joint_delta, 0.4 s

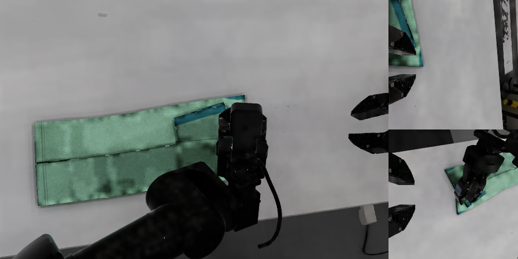R joints -11 -86 39 -111 -39 16 38, 365 -312 167, 21 53 -82, 93 -36 0, 31. L joints -32 6 -76 -78 64 13 56, 445 -136 58, 72 -20 -67, -24 -97 4, 30. Camera 139 8 1161, 26 -4 -96, -17 -99 0

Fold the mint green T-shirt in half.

R501500501502501499499501 L500497499504500499500502
